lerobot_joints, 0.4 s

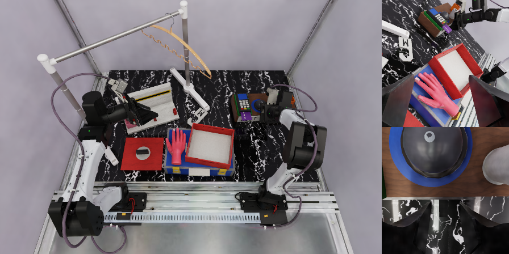R joints -13 101 60 -14 -10 -13, 401 -370 47, 59 3 -81, 6 -100 1, 40. L joints 2 59 52 -9 59 -19, 274 168 300, 53 -84 -13, -68 -51 53, 78. Camera -171 12 947, 50 0 -86, 0 -100 0
{"right_j1.pos": -12.7, "right_j2.pos": 100.6, "right_j3.pos": 60.2, "right_j4.pos": -14.1, "right_j5.pos": -9.6, "right_j6.pos": -12.9, "right_grip.pos": 46, "left_j1.pos": 1.8, "left_j2.pos": 58.8, "left_j3.pos": 52.0, "left_j4.pos": -8.6, "left_j5.pos": 59.1, "left_j6.pos": -19.3, "left_grip.pos": 91}

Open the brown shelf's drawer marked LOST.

{"right_j1.pos": -12.5, "right_j2.pos": 101.8, "right_j3.pos": 59.9, "right_j4.pos": -13.7, "right_j5.pos": -9.3, "right_j6.pos": -13.0, "right_grip.pos": 46, "left_j1.pos": 1.8, "left_j2.pos": 58.8, "left_j3.pos": 52.0, "left_j4.pos": -8.6, "left_j5.pos": 59.1, "left_j6.pos": -19.3, "left_grip.pos": 90}
